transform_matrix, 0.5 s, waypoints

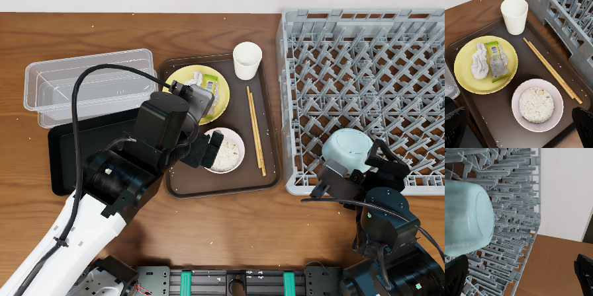R 237 -251 196, 89 -23 -39, 37 -13 92, 91. L 299 85 223, 62 -32 -71, -46 -89 0, 91. Camera 62 33 786, 32 0 -95, 0 -100 0
right matrix: 0.257 0.372 0.892 0.237 0.966 -0.125 -0.227 -0.251 0.028 0.920 -0.392 0.196; gripper: 0.091
left matrix: 0.633 -0.459 0.624 0.299 -0.330 -0.889 -0.318 0.085 0.701 -0.004 -0.714 0.223; gripper: 0.091

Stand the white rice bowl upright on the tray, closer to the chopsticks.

right matrix: 0.258 0.371 0.892 0.237 0.966 -0.125 -0.227 -0.251 0.028 0.920 -0.391 0.196
left matrix: 0.614 -0.466 0.638 0.296 -0.332 -0.885 -0.326 0.090 0.716 -0.012 -0.698 0.228
